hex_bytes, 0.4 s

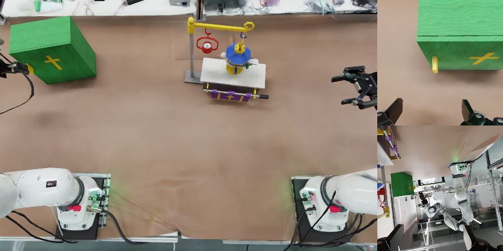R 471 679 345, -97 21 -10, 7 -14 -99, 85. L -735 807 503, -8 95 32, 98 2 18, 85. Camera 1051, -2 95 32, 100 2 0

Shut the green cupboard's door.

done
